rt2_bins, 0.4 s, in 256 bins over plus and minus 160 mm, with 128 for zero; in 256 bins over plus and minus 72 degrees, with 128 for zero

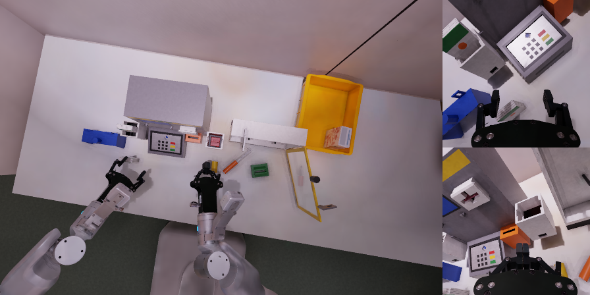R 578 -3 136, 90 19 -38, -3 -87 -49, 0. L 540 215 107, 75 -24 -62, -54 -76 -36, 61. Camera 605 -44 812, 5 1 -100, 14 -99 0

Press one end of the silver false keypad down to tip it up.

0 136 190 109 148 144 133 255 141 106 125 158 149 94 29
